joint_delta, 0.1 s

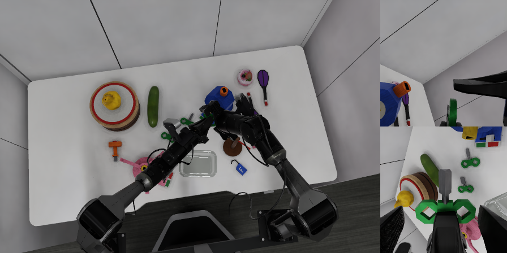R joints 25 89 -78 16 48 69, 359 -103 268, 44 43 -79, -65 -45 -61, 77. L joints -49 105 -61 4 -38 -54, 356 -95 258, 63 -77 -6, -44 -42 79, 6. Camera 65 2 1257, 27 -3 -96, -13 -99 0

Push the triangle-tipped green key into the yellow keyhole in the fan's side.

R497491497499513500501 L501499501494494501494
